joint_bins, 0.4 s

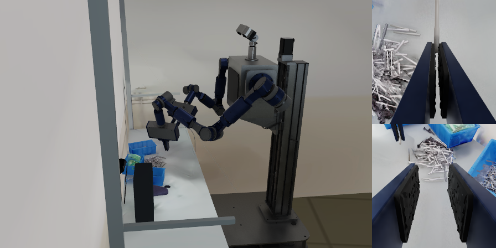R joints -89 73 79 -132 43 78 -25, 403 -106 142, 51 62 -59, 79 -60 6, 23. L joints -130 -104 128 -72 -40 100 62, 440 38 92, -16 -41 -90, -92 39 -1, 2. Camera 525 1775 858, -10 -93 -34, -99 11 0

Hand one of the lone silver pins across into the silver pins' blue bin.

163 155 100 184 129 135 106 67 123 127 123 138 121 126 138 0
